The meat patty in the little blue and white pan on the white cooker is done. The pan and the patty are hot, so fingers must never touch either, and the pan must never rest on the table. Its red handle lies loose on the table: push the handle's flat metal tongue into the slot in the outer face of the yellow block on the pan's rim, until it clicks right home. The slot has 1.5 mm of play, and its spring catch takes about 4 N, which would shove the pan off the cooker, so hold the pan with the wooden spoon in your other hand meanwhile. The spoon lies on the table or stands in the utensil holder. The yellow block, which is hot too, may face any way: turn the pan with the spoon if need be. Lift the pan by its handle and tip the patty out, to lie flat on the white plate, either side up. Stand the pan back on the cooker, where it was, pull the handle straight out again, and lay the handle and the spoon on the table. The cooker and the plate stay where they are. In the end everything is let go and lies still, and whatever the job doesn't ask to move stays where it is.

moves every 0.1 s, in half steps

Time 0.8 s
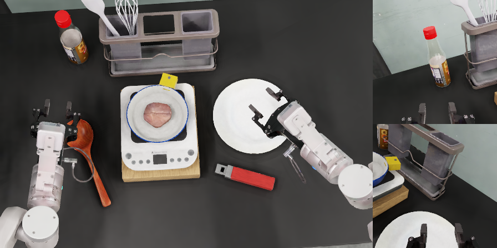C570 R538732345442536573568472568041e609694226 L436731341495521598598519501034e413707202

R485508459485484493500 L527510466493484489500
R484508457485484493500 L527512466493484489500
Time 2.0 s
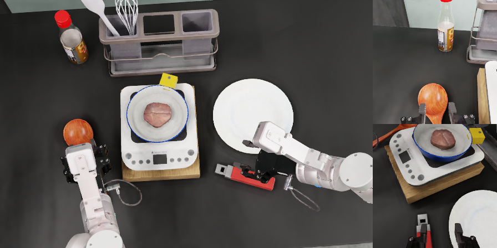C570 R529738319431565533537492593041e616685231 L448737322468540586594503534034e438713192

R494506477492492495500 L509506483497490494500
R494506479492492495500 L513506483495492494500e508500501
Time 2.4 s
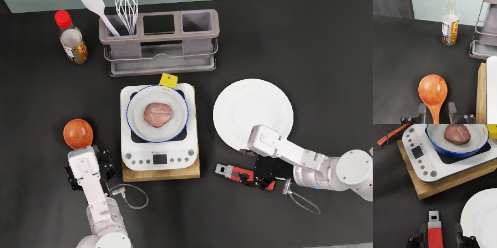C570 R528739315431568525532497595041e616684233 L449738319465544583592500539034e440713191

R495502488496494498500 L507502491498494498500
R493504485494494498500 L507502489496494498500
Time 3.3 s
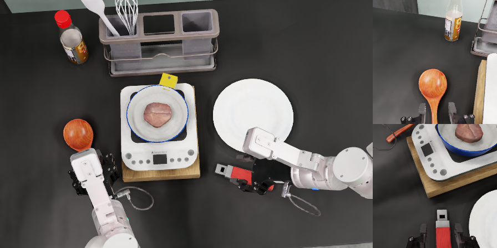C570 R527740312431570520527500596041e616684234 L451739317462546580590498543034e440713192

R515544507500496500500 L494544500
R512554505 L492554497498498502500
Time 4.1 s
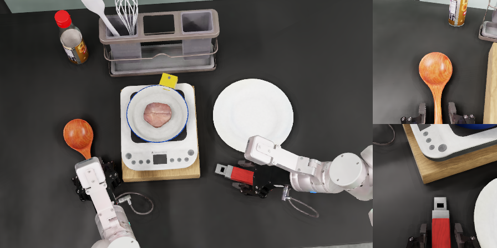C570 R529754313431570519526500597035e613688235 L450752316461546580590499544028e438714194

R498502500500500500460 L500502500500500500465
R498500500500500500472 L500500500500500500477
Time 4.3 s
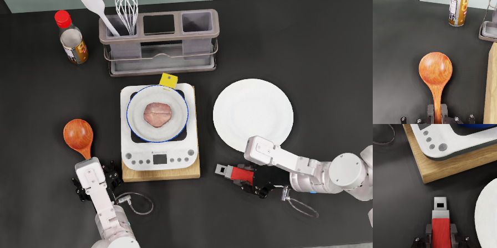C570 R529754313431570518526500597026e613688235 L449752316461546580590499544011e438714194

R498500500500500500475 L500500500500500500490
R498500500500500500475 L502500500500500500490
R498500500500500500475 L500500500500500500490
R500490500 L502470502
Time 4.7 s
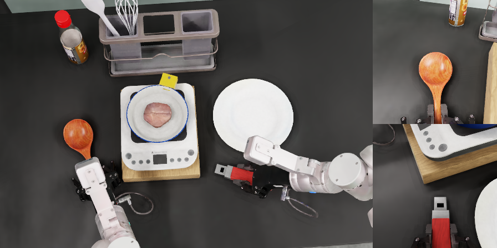C570 R528754313431570518526500597026e613688235 L450752316461547579590500544011e438714194

R500482500 L502440504500504500490
R500484502 L502448504e486498503
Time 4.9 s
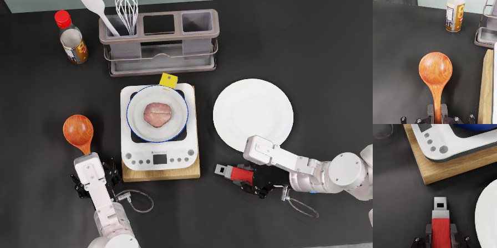C570 R528752313432571518526500597026e613687235 L450746317462547580590499543011e437713194

R500482502 L499462510498512502490
R500478500 L505466518492522505490
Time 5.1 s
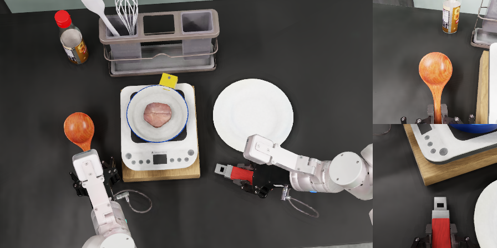C570 R528751313432571518526500597026e613687235 L451743318467549581593501538011e434713195

R500472502 L504458530491528507490
R500472502 L505466535489532507490
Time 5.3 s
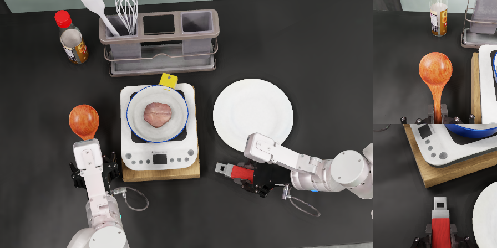C570 R528749313432571518526500597026e614686235 L452741320472551582595504530011e431713196

R500472504 L503468536489534507490
R500472504 L501466536489534507490
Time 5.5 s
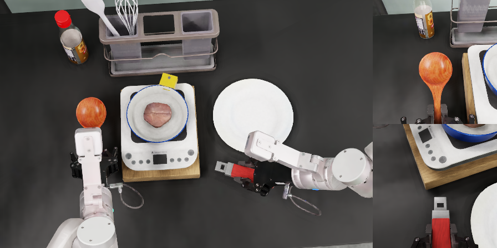C570 R528746313432571518526500597026e614685235 L453738323484555582599508514011e425712201

R496474506 L501462536491534509490
R491478509502502502490 L501460536491534509490
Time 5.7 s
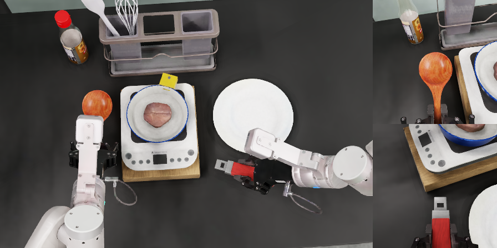C570 R528744313432571519526500597026e615685235 L454736327493559581599510501011e419710206

R485480515502506502490 L501460536489536507490
R480482518500506500490 L501460538489534507490
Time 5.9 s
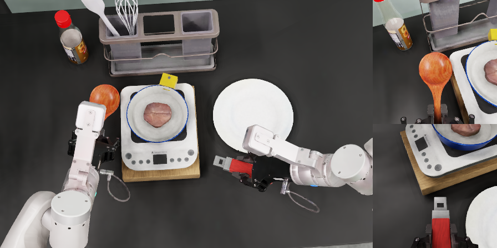C570 R527743315432571520529500596026e614686236 L455733330503562578598512487011e414707212

R476478518500506502490 L499458540491534509490
R478478518502506502490 L501462538489534509490e431442577
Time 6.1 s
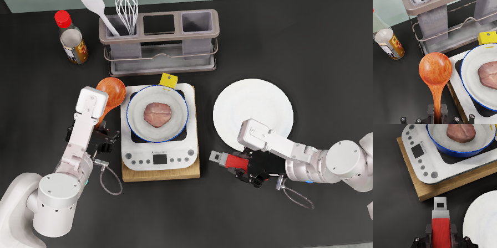C570 R525742316433571521530500595026e613686237 L456730332509565576596513477011e410705217

R479478514500506502490 L497462538489534509490
R479476516500506500490 L497460540491534511490
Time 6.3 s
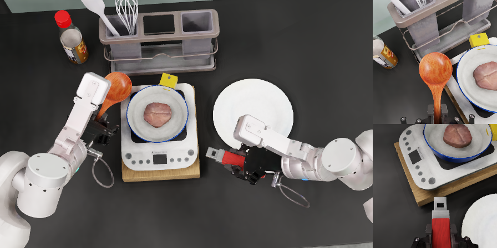C570 R523740318433571523533500594026e612687238 L457726336519569569591514461011e402696226

R478474518 L499464538491534511490
R481474516502504502490 L499464538489534509490e452404576
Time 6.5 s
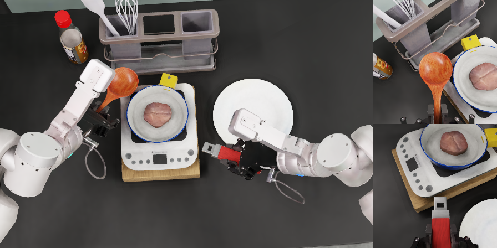C570 R521738320434571524534500594026e610688240 L459724338527573563585514449011e397688233

R481476516502506502490 L495468538489534509490e460398573
R481478514500506502490 L493470542491532511490
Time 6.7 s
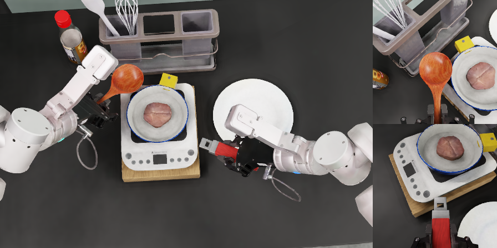C570 R520736321434571525536500593026e610689240 L459722341531576558579513440011e394681239

R485482511 L494482528495518508490
R487490511502504500490 L498486526496516506490
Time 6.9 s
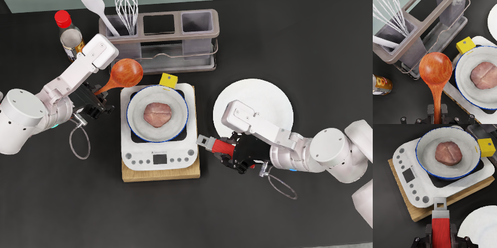C570 R518735322434571527537500593026e608689241 L459720344534578552573514433011e393674244

R487494511 L506494519492522505490
R485496509500502502490 L502488526494520505490
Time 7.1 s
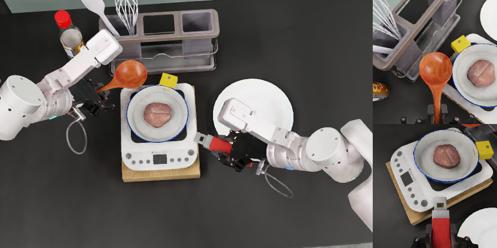C570 R517734323435570528538500592026e607690242 L459720346537581547567512426011e393670248

R493498507 L501490518498512504490
R495502508500504500490 L501492514498510502490e502468520
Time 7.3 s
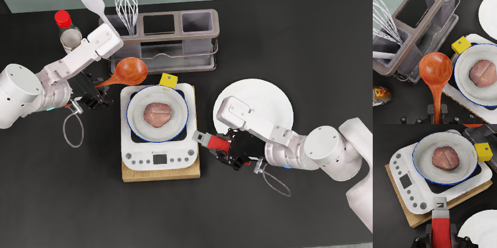C570 R516734324435570528539500592026e606690243 L459719347538581544563512424011e394666250

R491502509 L505494512496514502490e506466525
R489502507 L503492516496516504490
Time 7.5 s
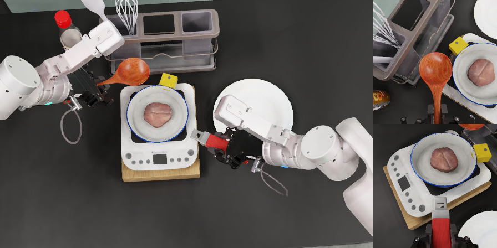C570 R515735324435570529540500592026e606691243 L459719348539582541560511421011e394664252

R491502509500504500490 L505492516496516504490
R493502507 L503494514496512504490
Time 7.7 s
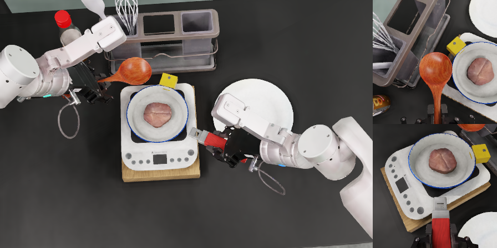C570 R514735325435570529541500591026e605692243 L460718349541584537555510417011e396661255

R494500503 L501496510500506502490
L502498504
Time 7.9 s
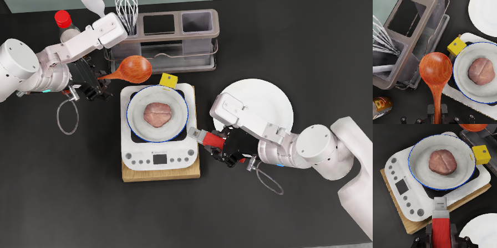C570 R514735325435570530541500591026e604692244 L460718350541584536553510416011e397660256

hold
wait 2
R498500504 L498514502
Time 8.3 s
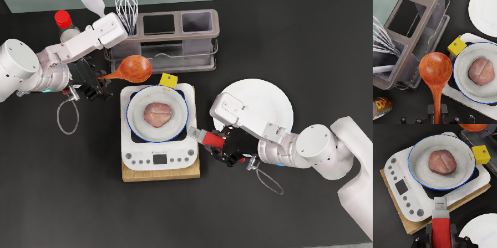C570 R514735326435570530542500591026e604692244 L460718350541584536553511416011e397660256

R494502505 L494530503
R490502505 L494542502
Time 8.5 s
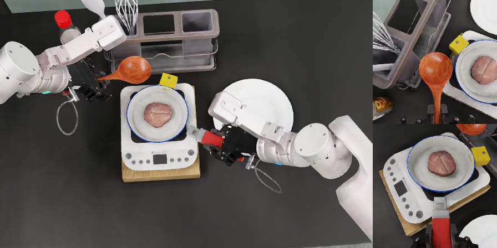C570 R513735326435570530542500591026e603692244 L459721351541584537553511416011e397661256

R490502505 L498542500
R492500505 L510526501500504500490
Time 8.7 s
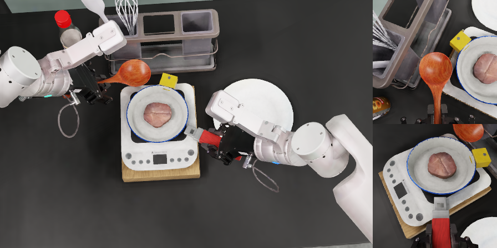C570 R512735327435570530542500591026e603693245 L459724351541584537553511416011e398662256

R496500504 L520512504502508500490
R496500500 L535502513504516500490
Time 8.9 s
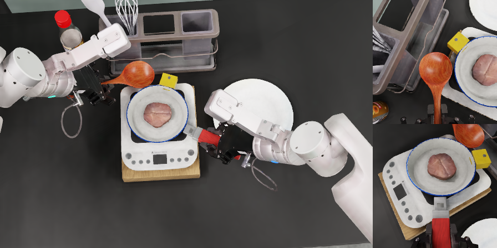C570 R512735327435570530542500591026e602693245 L461726351542583536549512414011e399663257

R497500494 L544500522504520502490
R495500488 L550496522504520502490
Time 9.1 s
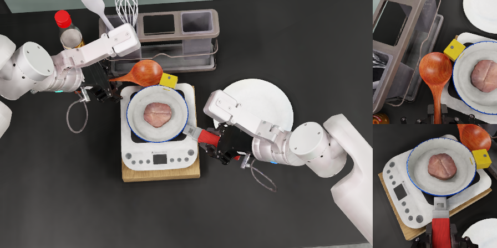C570 R511735327436570530542500591026e602693245 L464726353544583534545513411011e402662259

R493500483 L553496518504522502490
R493498483 L553498510504522502490
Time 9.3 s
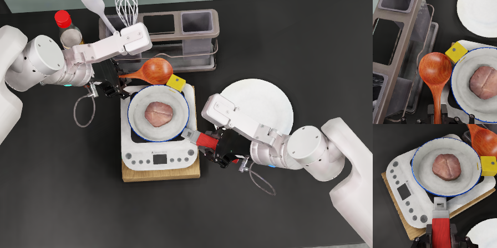C570 R510736325436571530542500591026e602693244 L470726355546583531536515408011e406661263

R491498483 L556498505504520502490
R491498485 L554498496504520500490
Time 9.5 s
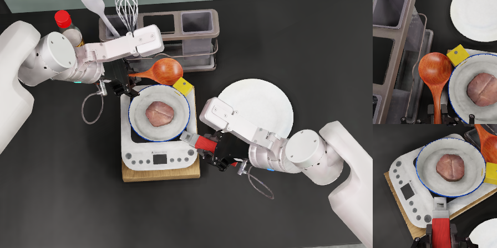C570 R510736323436571530542499591026e602694244 L475726355547583530529517406011e410661265

R493498487 L553498492502522500490
R511496483500496502490 L548498482502522500490
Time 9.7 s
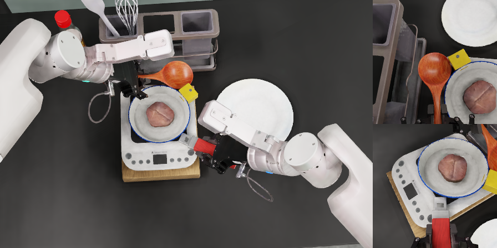C570 R510736322435571529541500591026e603694243 L480726354549583527522518404011e412660266

R528496478500492502490 L548498474502520500490
R552498476500488500490 L543500459500520500490
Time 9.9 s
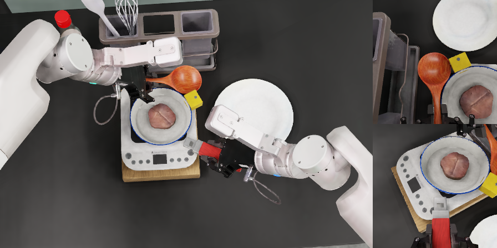C570 R513735320434570527538500593026e606691241 L484725351551583524516518403011e413660267

R563500471500484500490 L540500451500520500490
R564500497500484500490 L532500448498520500490
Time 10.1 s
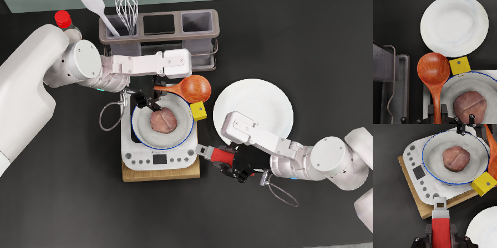C570 R519735317432570523532500595026e611688239 L488725346552583520509518402011e412660266

R555500519500486500490 L525500446498518500490
R551498538500486498490 L518502455498514500490
